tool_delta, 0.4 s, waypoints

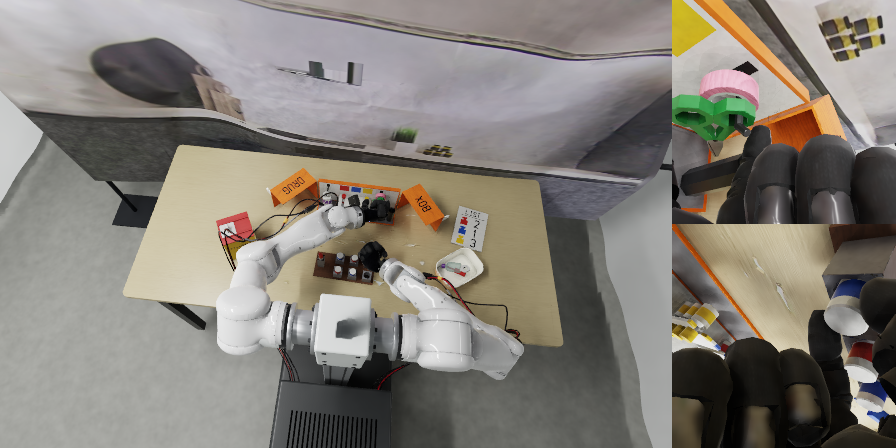R 139 1323 529, -4 100 9, 42 10 -90, 19, tips -36 -147 185, -18 -169 182, -25 -129 97, -21 -133 86, 2 -125 79. L 179 1252 751, 12 41 91, 99 1 -14, 58, tips -54 112 202, -29 181 201, -20 121 109, -9 124 99, 0 122 84. Camera 1372, 1 89 46, 100 -1 0

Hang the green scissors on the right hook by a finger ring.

R500500500500500500481t500500500i500499500m500500500l500500500 L499491434489489482488t507506501i506493498r500500500
